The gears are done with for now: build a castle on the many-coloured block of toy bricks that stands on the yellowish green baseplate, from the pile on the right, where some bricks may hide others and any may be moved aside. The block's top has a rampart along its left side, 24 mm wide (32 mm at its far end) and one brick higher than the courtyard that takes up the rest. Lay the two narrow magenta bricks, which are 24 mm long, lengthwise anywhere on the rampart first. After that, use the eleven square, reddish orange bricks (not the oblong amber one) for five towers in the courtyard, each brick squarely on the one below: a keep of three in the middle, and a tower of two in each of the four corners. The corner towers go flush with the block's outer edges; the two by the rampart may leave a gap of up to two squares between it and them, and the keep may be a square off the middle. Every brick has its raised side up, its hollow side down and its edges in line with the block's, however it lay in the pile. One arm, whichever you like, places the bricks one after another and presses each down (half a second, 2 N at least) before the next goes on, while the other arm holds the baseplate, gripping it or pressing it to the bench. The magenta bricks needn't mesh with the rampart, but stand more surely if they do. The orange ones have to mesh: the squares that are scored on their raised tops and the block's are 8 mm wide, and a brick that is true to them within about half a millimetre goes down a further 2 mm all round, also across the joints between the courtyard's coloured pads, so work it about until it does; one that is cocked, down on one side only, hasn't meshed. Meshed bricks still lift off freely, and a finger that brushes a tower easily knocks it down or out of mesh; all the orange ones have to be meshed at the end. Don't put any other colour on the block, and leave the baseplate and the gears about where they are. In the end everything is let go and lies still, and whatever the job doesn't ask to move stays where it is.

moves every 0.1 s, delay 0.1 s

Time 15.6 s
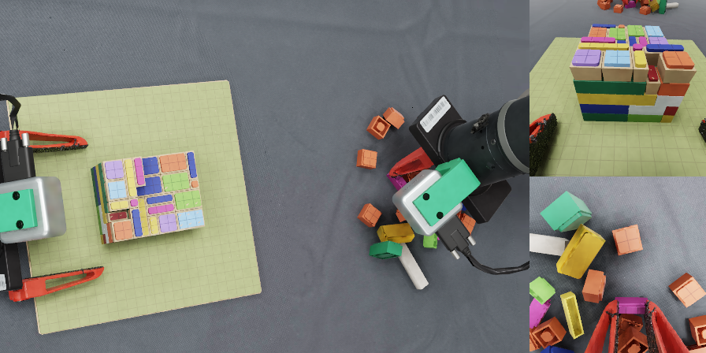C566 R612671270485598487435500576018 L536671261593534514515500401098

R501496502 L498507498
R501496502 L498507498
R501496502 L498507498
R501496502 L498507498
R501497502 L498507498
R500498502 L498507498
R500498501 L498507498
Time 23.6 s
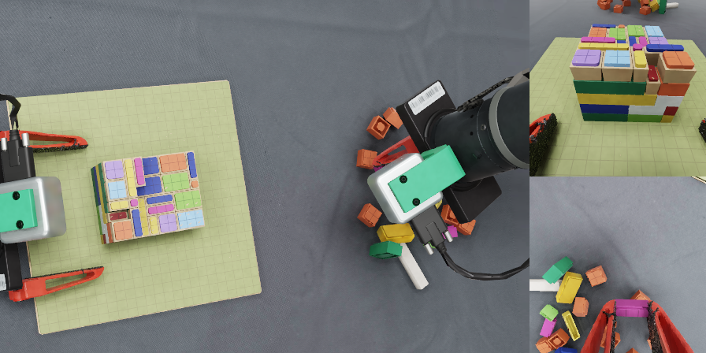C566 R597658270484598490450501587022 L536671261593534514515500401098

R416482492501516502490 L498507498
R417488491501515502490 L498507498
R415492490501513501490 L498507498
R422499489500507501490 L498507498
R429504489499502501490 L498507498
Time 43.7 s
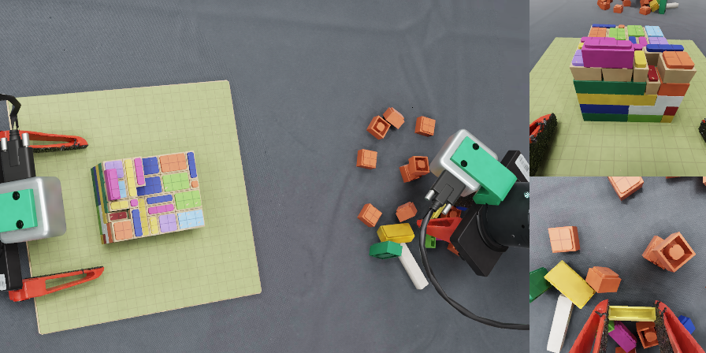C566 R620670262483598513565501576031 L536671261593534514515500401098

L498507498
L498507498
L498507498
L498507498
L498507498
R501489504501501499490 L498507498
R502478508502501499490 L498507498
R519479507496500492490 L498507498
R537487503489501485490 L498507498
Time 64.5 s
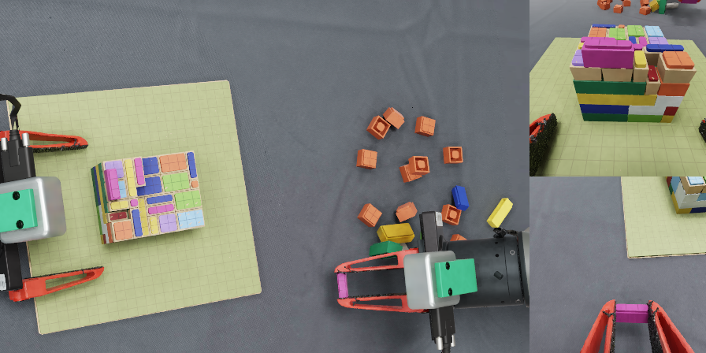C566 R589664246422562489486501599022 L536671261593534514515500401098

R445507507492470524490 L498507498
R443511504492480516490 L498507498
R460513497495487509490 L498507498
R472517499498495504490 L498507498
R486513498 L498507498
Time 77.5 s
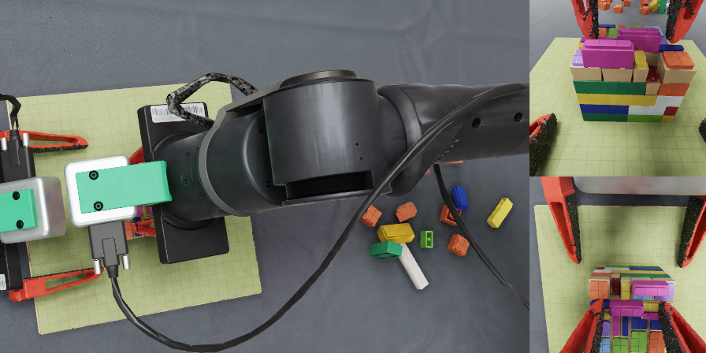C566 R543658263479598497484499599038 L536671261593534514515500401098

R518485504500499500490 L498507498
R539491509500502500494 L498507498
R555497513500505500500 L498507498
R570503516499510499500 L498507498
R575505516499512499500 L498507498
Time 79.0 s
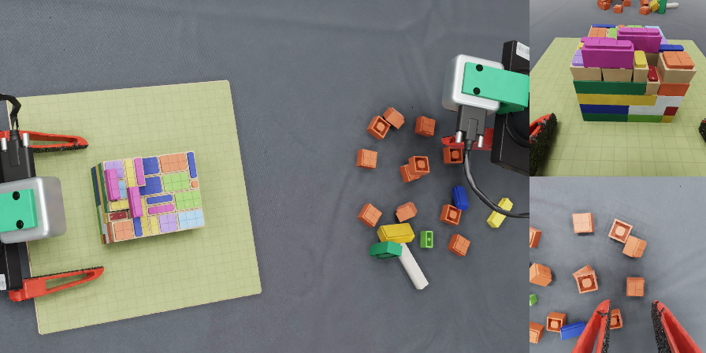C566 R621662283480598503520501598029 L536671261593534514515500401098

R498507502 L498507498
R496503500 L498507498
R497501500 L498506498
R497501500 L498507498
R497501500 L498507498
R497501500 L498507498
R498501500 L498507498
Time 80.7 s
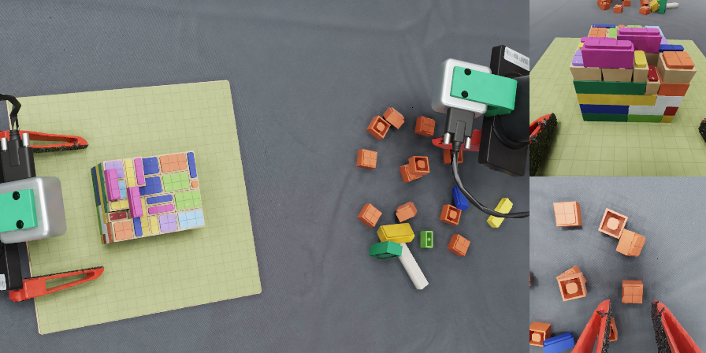C566 R621668283480598504520500598029 L536671261593534514515500401098

R497509501 L498507498
R498506502501500500500 L498507498
R498503502 L498507498
R499502501 L498507498
R500502501 L498507498
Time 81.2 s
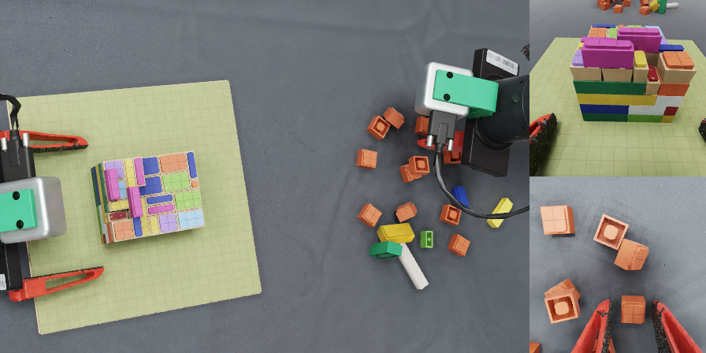C566 R620672283480598504519500598029 L536671261593534514515500401098

L498507498
R500501500500500500471 L498507498
R500500500500500500471 L498507498
R500500500500500500486 L498507498
R500500500500500500487 L498507498
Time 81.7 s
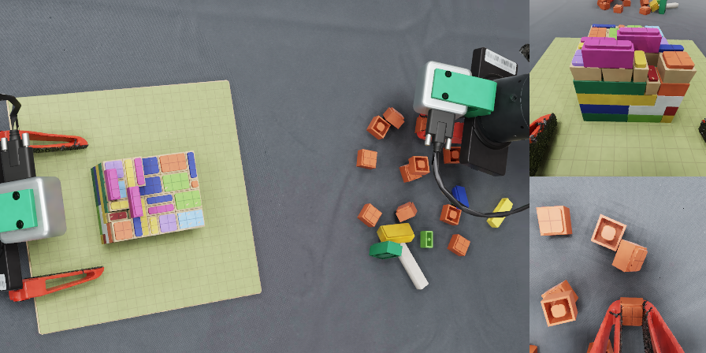C566 R620672284480598504519500598014 L536671261593534514515500401098

R500500500500500500487 L498507498
R500500500500500500487 L498507498
R500496501 L498507498
R500493502 L498507498
R501493500 L498507498
R502493499499500500490 L498507498
R502496498 L498506498
R501497499 L498507498
R501498499 L498507498
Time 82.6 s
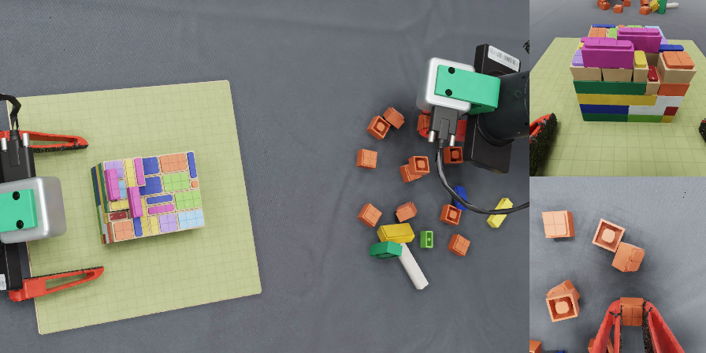C566 R619671284479598504519500598014 L536671261593534514515500401098

R502498499 L498507498
R501498499 L498507498
R502499499 L498507498
R502499499 L498507498
L498507498
L498507498
L498507498
L498506498
L498507498
L498507498
R499492502 L498507498
R498484503 L498507498
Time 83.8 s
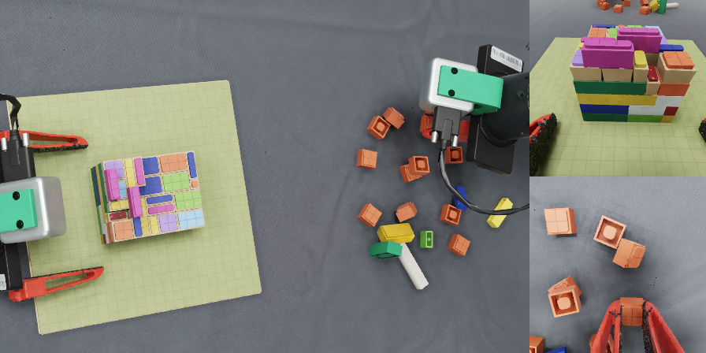C566 R620670284480598503519501598014 L536671261593534514515500401098

R482481498 L498507498
R467482490501499500490 L498507498
R451484481502493500490 L498507498
R438486476501489501490 L498507498
R431488474501486501490 L498506498
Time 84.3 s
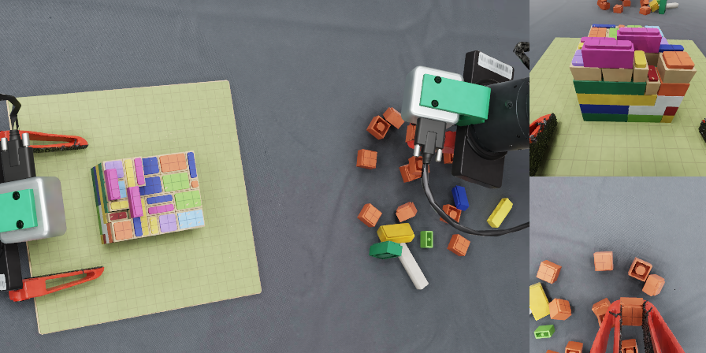C566 R608662278480598503517500599014 L536671261593534514515500401098

R429489475501484501490 L498507498
R428491473500484501490 L498507498
R428493472500484501490 L498507498
R429496471500485502490 L498507498
R430498470500488502490 L498507498
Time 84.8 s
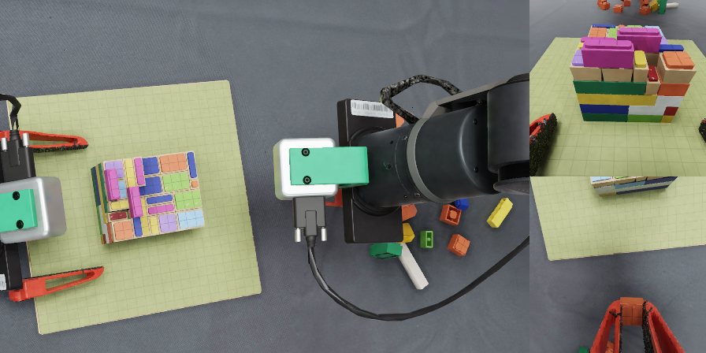C566 R577657265480598498494501600014 L536671261593534514515500401098

R440501476500492501490 L498507498
R449504481500493501490 L498506498
R464506490500496501490 L498507498
R474506496 L498507498
R483505500 L498507498
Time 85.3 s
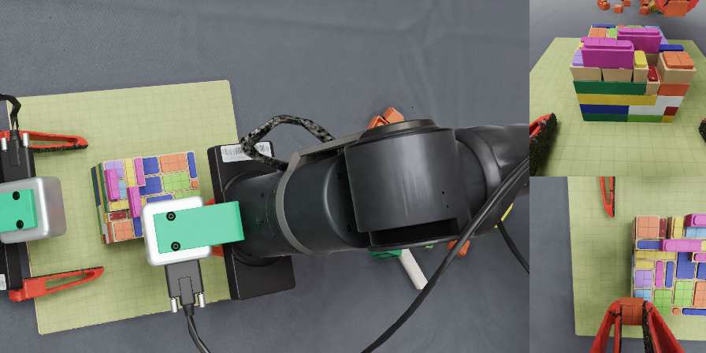C566 R555658256479598496484500599014 L536671261593534514515500401098

R487504502 L498507498
R491504502 L498507498
R493505501 L498507498
R494505500 L498507498
R495504500 L498507498
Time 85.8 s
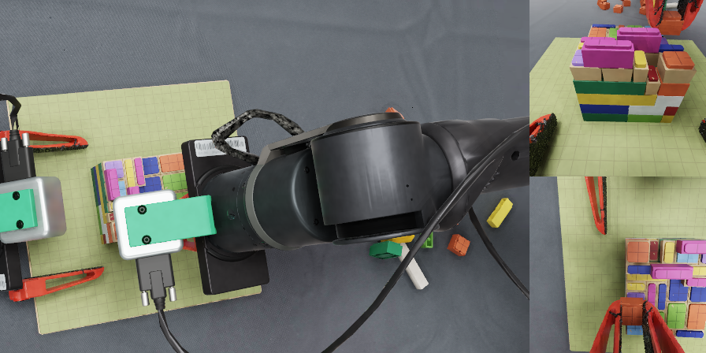C566 R551660257480598496484500599014 L536671261593534514515500401098

R495503500 L498507498
R495503500 L498506498
R496502499 L498507498
R496501499 L498507498
R496501499 L498506498
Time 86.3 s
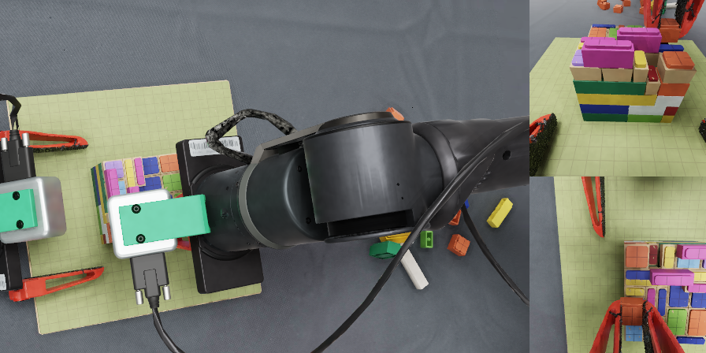C566 R551661257480598496484500599014 L536671261593534514515500401098

R496501499 L498507498
R498501500 L498507498
L498507498
L498507498
L498507498
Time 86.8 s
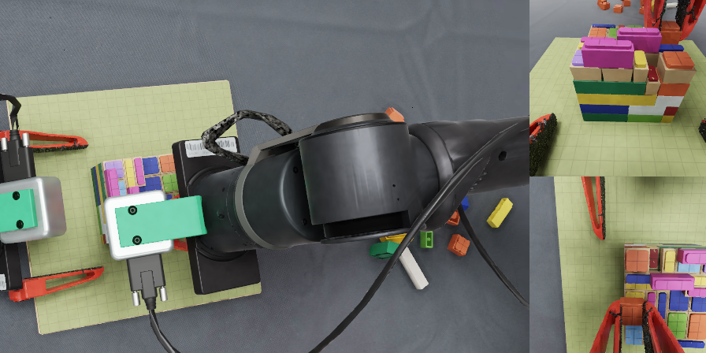C566 R550661257480598496484500599014 L536671261593534514515500401098

L498507498
L498507498
L498507498
L498506498
L498507498
R499500500 L498507498
R498501500 L498507498
R497501500 L498507498
R498501500 L498507498
R499501500 L498507498
R500501500 L498507498
R499501500 L498507498
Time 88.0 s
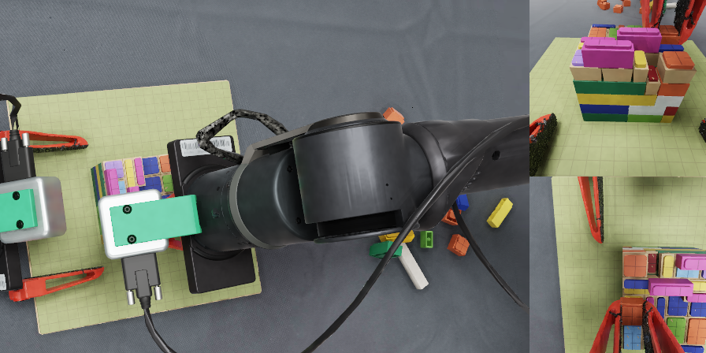C566 R549661258480598497484500599014 L536671261593534514515500401098

R499501501 L498507498
R498501502 L498507498
R498501502 L498507498
L498507498
R498500501 L498507498
R499502501 L498507498
R500503501 L498507498
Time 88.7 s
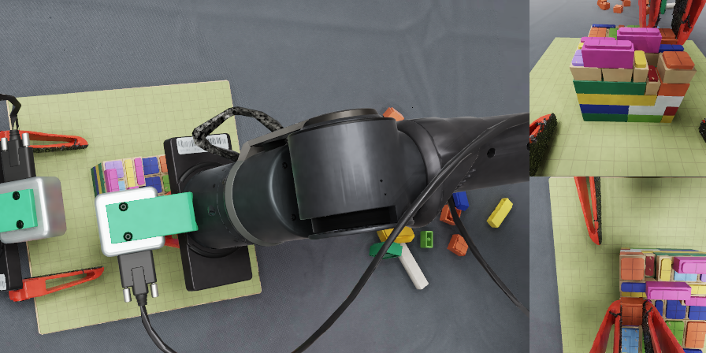C566 R549662258480598496484500599014 L536671261593534514515500401098

R500505501 L498507498
R501506500 L498507498
R501506500 L498507498
R501506500 L498507498
R501506500 L498507498
R501505500 L498507498
R501505500 L498506498
R500505500 L498507498
R500505500 L498507498
R500505500 L498506498
R500505500 L498507498
R501505500 L498507498
R501506500 L498507498
R500505500 L498507498
R500505500 L498507498
R500501500 L498507498
R500497500 L498506498
R499498500501501501517 L498506498
R500498500501501501517 L498507498
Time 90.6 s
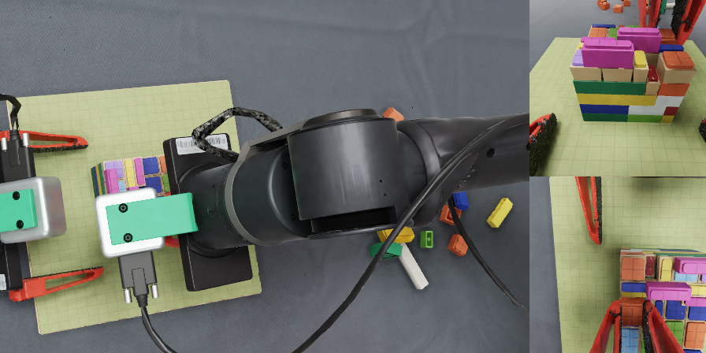C566 R549662258480598496483500599015 L536671261593534514515500401098

R500499500500501501513 L498507498
L498507498
L498507498
R502500501 L498507498
L498506498
R502497501 L498507498
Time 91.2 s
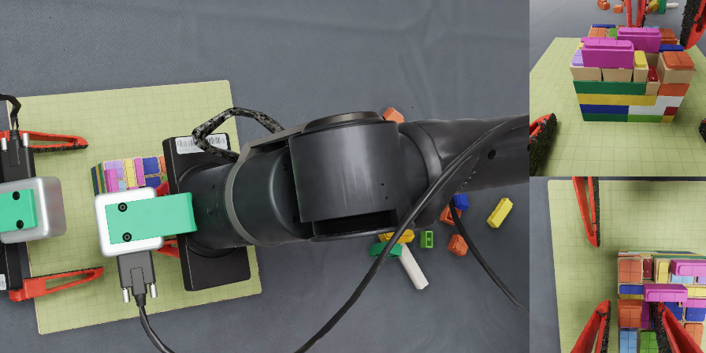C566 R549661258479598497484499599030 L536671261593534514515500401098

R502495502501500500500 L498507498
R501490503 L498506498
R501487505501500498500 L498507498
R512485508501503498500 L498507498
R521485509501506499500 L498507498
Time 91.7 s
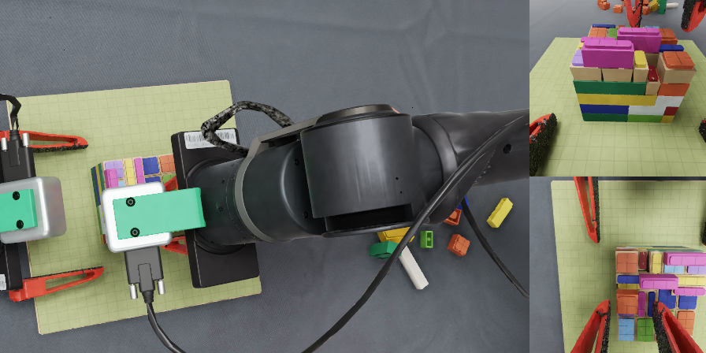C566 R550658259479598497485499599030 L536671261593534514515500401098

R537493514500521499500 L498507498
R547500521499536498500 L498507498
R549503522500543497500 L498507498
R545502519500547497500 L498506498
R541501517499547497500 L498507498
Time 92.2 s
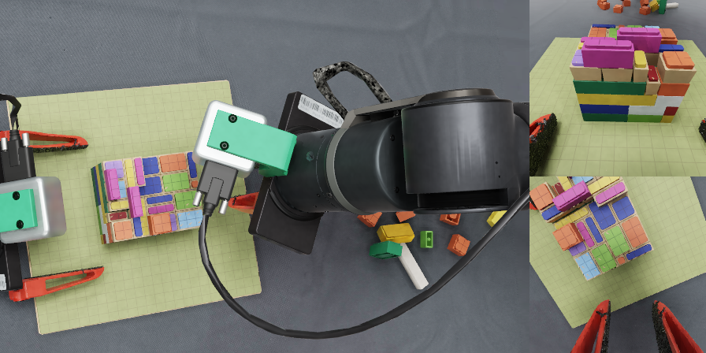C566 R566656267483598507540501592030 L536671261593534514515500401098

R539502517499547497500 L498507498
R537502516498548498500 L498507498
R536502515497548498500 L498507498
R538502516497548498500 L498507498
R539502516497548498500 L498507498
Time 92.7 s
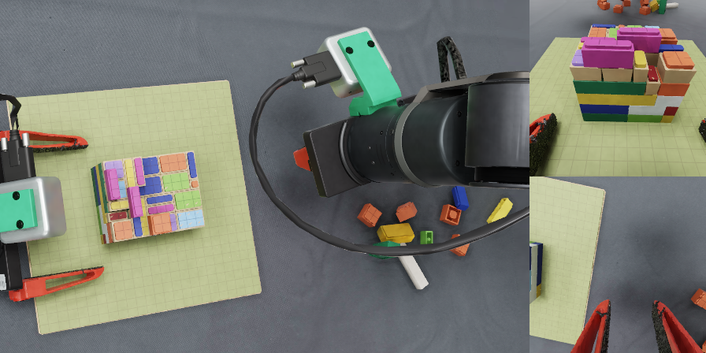C566 R583657274495599512597502526030 L536671261593534514515500401098

R544503516496547499500 L498507498
R547505517496545500500 L498507498
R548510516497535500500 L498507498
R546515514498524499500 L498507498
R529516510499512499500 L498507498
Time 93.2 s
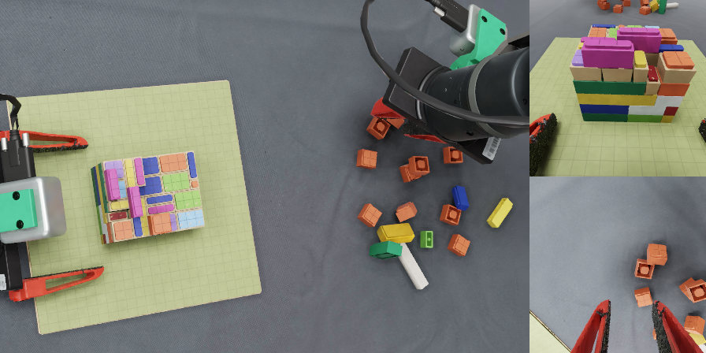C566 R604660282503600507589501454030 L536671261593534514515500401098

R512515506500503500500 L498506498
R501509503 L498507498
R499504501 L498507498
L498507498
L498507498
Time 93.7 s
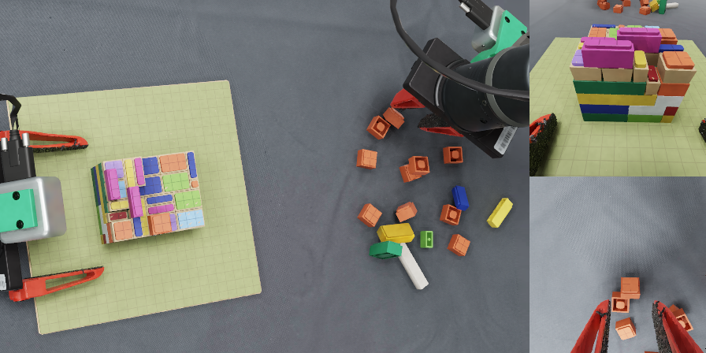C566 R610664284503600506585500447030 L536671261593534514515500401098

L498507498
L498507498
L498506498
L498507498
L498507498
L498507498
L498507498
L498507498
L498507498
R501506498497499501500 L498506498
R501513496494499502500 L498507498
R501516496495500502500 L498507498
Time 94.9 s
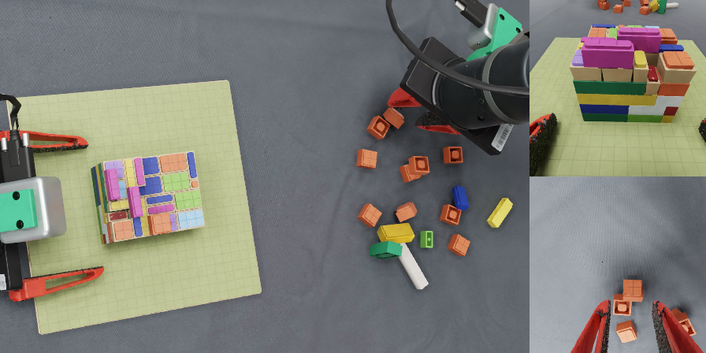C566 R609666285503600504586500449030 L536671261593534514515500401098

R499515498 L498507498
R500510500 L498507498
R500506502 L498507498
R500503502 L498506498
R500502501 L498507498
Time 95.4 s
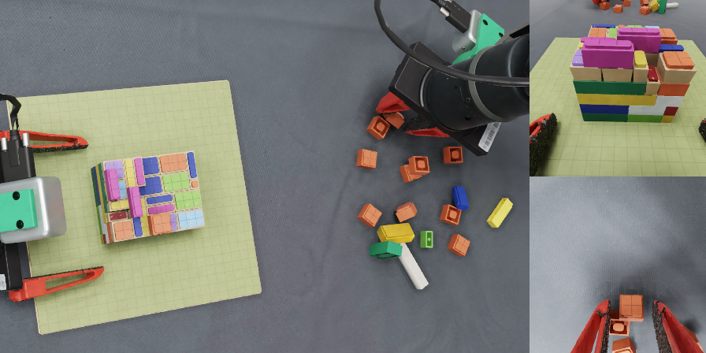C566 R610671285501600501586500449030 L536671261593534514515500401098

R500501500501501501500 L498507498
R500500501 L498507498
R501500500500501500470 L498507498
R501500500500501499470 L498507498
R501500499500501500484 L498507498
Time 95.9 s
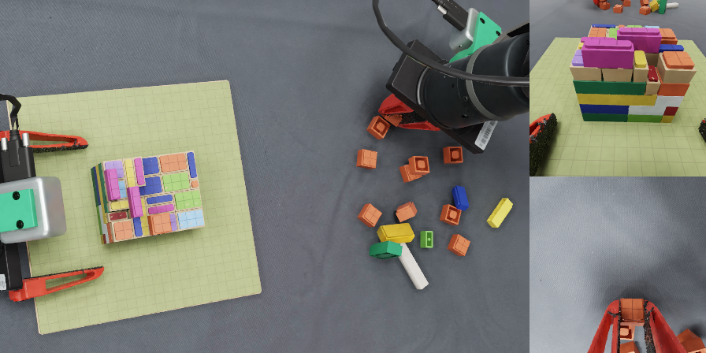C566 R609671285500600502586501449015 L536671261593534514515500401098

R501500500500501500486 L498507498
R501500500500500500486 L498507498
R500500500500500500486 L498507498
R500497500 L498507498
R500494501 L498507498
R501493500 L498507498
R502493500 L498506498
R503495500 L498507498
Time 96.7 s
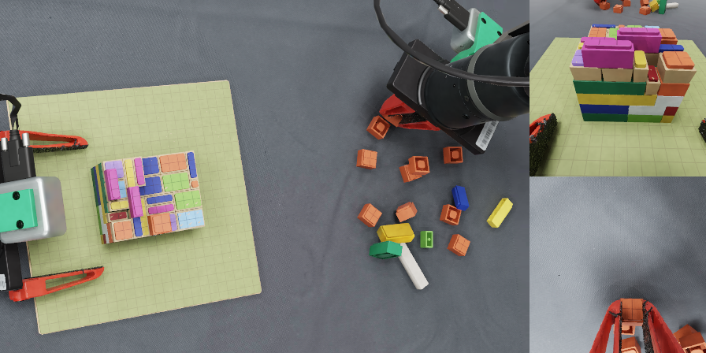C566 R609670285500600502586501449014 L536671261593534514515500401098

R502497501 L498507498
R501498500 L498507498
R501498500 L498507498
R501498500 L498506498
R501498501 L498507498
L498507498
L498507498
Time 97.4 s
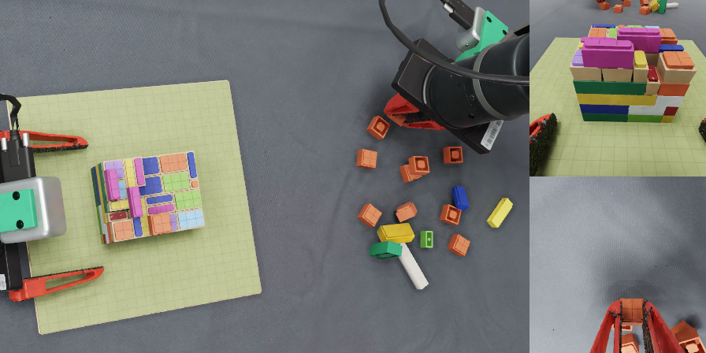C566 R609669285500600502586501449014 L536671261593534514515500401098

L498507498
L498507498
L498507498
L498507498
L498507498
R499493499 L498507498
R497486498 L498506498
R485491486502490499490 L498507498
R474500474504480498490 L498507498
R466506468506465498490 L498507498
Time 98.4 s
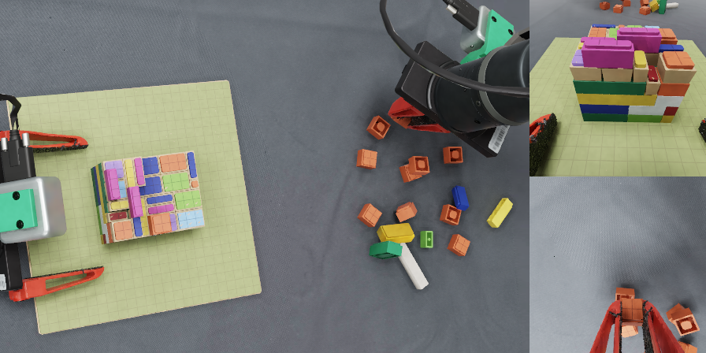C566 R607665282502600504589500455014 L536671261593534514515500401098

R464507468508453499490 L498507498
R465504472511450501490 L498506498
R470502474512451503490 L498506498
R474501476511452506490 L498507498
R478501478511453508490 L498507498
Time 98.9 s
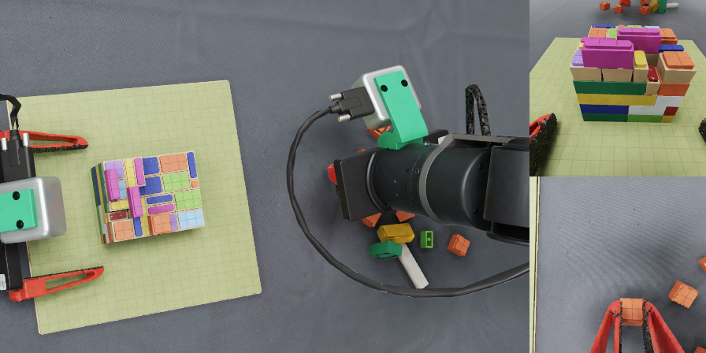C566 R591666269490597522592501538014 L536671261593534514515500401098

R481500480510454509490 L498507498
R481500479508453510490 L498507498
R480500479506455511490 L498506498
R479501478504457512490 L498506498
R475504476501462511490 L498507498
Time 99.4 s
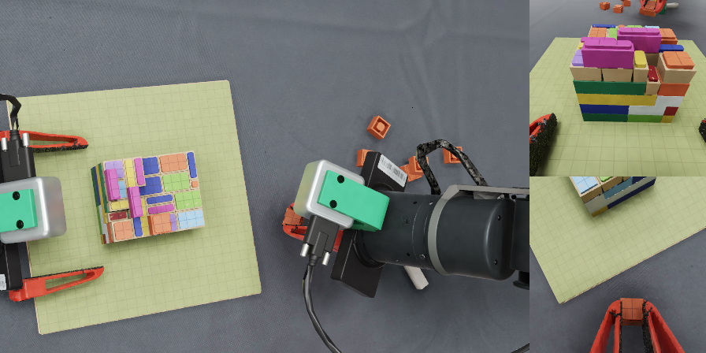C566 R579665258455589511526501597014 L536671261593534514515500401098

R472506473499466510490 L498507498
R474509478499479507490 L498507498
R478512485500492504490 L498507498
R487512492501496502490 L498506498
R492509497 L498507498
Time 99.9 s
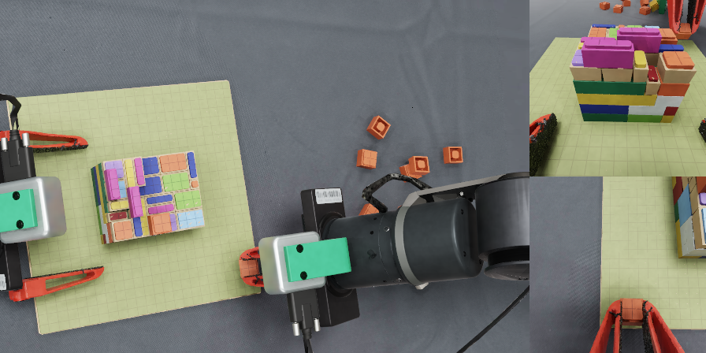C566 R570669249445583491486501599014 L536671261593534514515500401098

R495506500 L498507498
R495505500 L498507498
R495503500 L498506498
R496501501 L498507498
R497501500501499501520 L498507498
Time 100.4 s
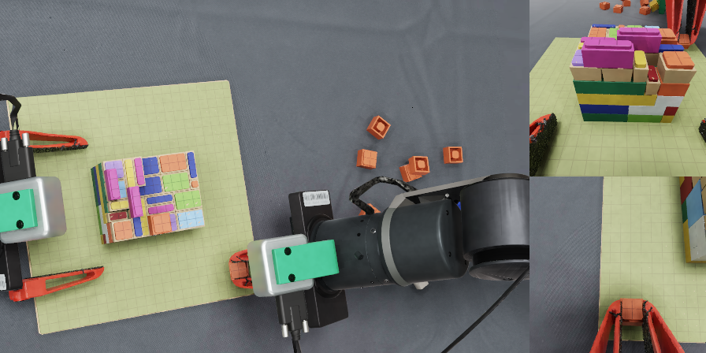C566 R569671249445583491485501599014 L536671261593534514515500401098

R497501500501500501520 L498507498
R497501500501500500515 L498507498
R497500499 L498506498
R497500499 L498507498
L498507498
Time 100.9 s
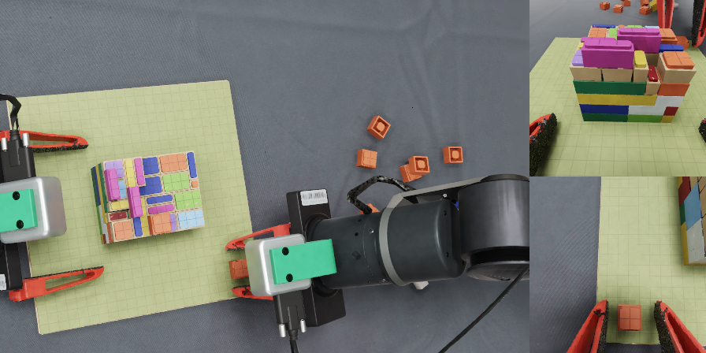C566 R569671249445583492485500599033 L536671261593534514515500401098

L498507498
R501493505502500494500 L498507498
R502485510505500487500 L498507498
R498483507506499478500 L498506498
R497488500504498471500 L498507498
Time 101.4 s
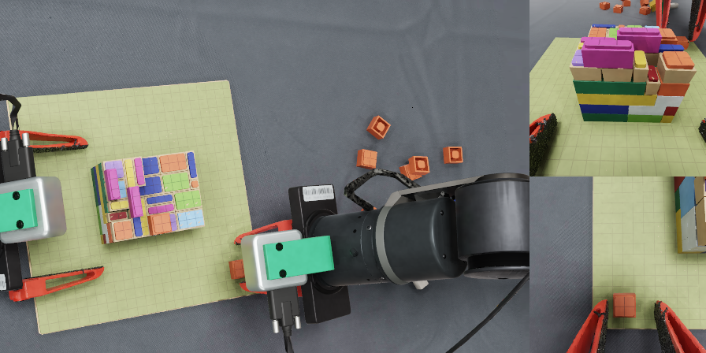C566 R572670251458591495488500599033 L536671261593534514515500401098

R491497495502496482500 L498507498
R488504493501497494500 L498507498
R498506496 L498507498
R500504498 L498506498
L498507498
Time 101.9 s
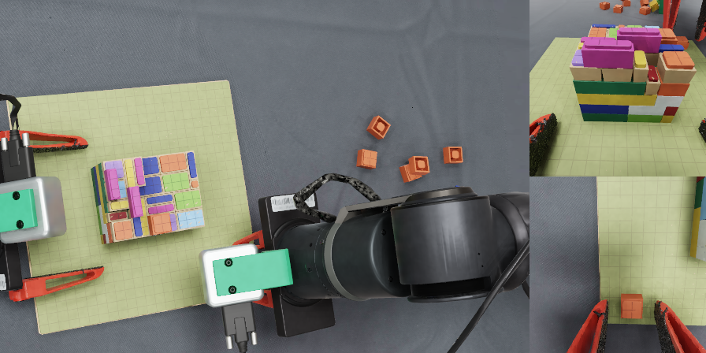C566 R570669249479598497486500599033 L536671261593534514515500401098

L498507498
L498507498
L498507498
L498507498
L498507498
L498507498
L498507498
L498507498
L498507498
L498507498
R501503499 L498507498
R502507498499499500500 L498507498
R502507498 L498507498
R502504499 L498506498
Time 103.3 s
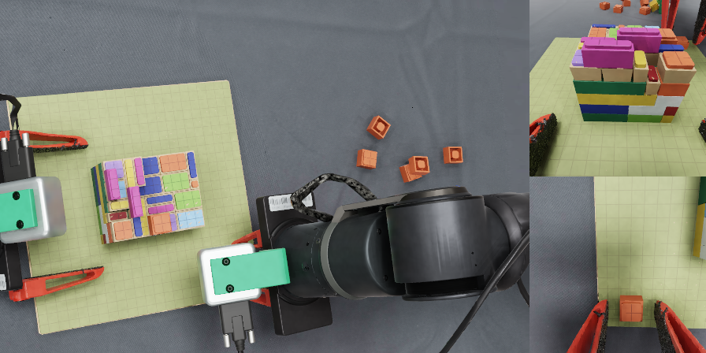C566 R570671249480598497485500599033 L536671261593534514515500401098

R501501500500499501500 L498507498
R500501501501499501500 L498507498
R500501501501500501467 L498507498
R500500500500500501467 L498507498
R500500500500500501481 L498506498
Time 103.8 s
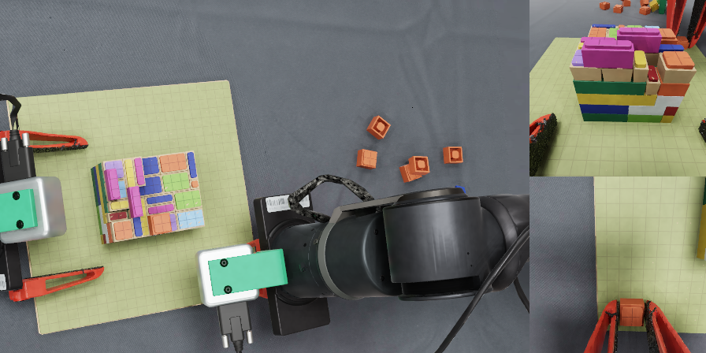C566 R570672249479598497485500599016 L536671261593534514515500401098

R501500500500500500487 L498506498
R501500500500500500487 L498507498
R500500500500500500487 L498507498
R501497502 L498506498
R502495502500500499490 L498507498
R502494501 L498507498
R501494500 L498506498
R499484506502500500490 L498507498
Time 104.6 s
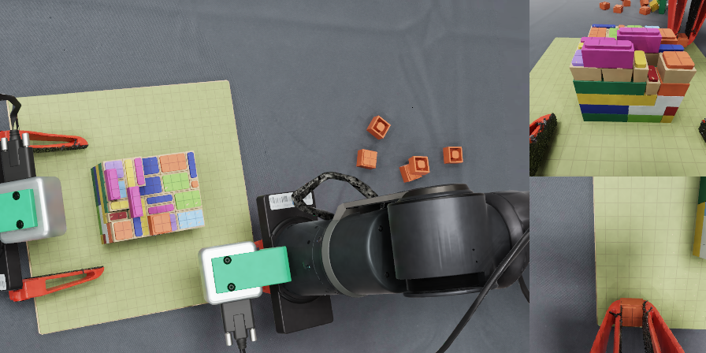C566 R570671249479598497485500599014 L536671261593534514515500401098

R497475513503500500490 L498507498
R492461522504500500490 L498507498
R486453523503500500490 L498507498
R474464528501498500490 L498507498
R465479531499497501490 L498507498
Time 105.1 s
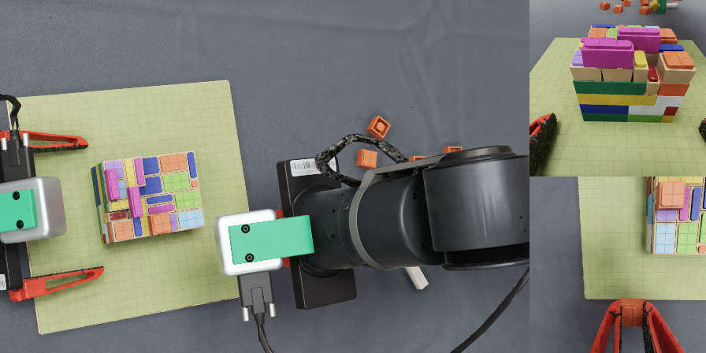C566 R568656256480598499485498599014 L536671261593534514515500401098

R462499527498499501490 L498507498
R462511520 L498507498
R469514511 L498507498
R474512504 L498506498
R482508503 L498507498
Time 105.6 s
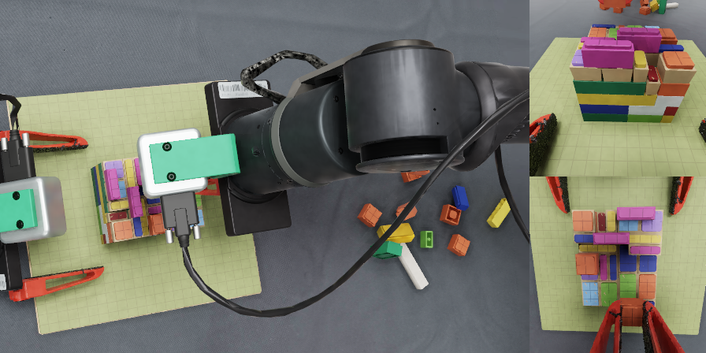C566 R554657268480598497485500599014 L536671261593534514515500401098

R487504503 L498507498
R491503501 L498507498
R492503500 L498507498
R494504500 L498507498
R494503500 L498507498
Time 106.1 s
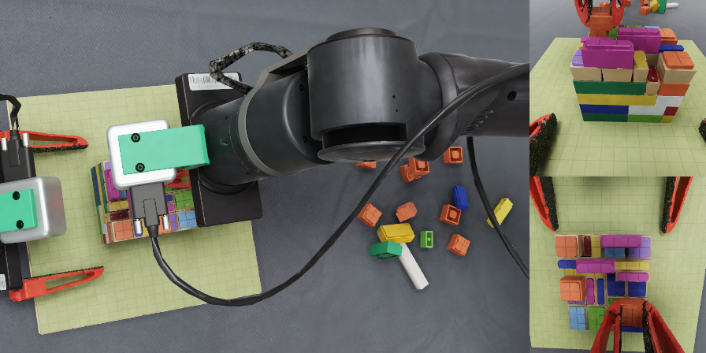C566 R550660269480598497484500599014 L536671261593534514515500401098

R495502499 L498507498
R495501499 L498507498
R496501499 L498507498
R496501499 L498507498
R496500499 L498507498
R496500499 L498507498
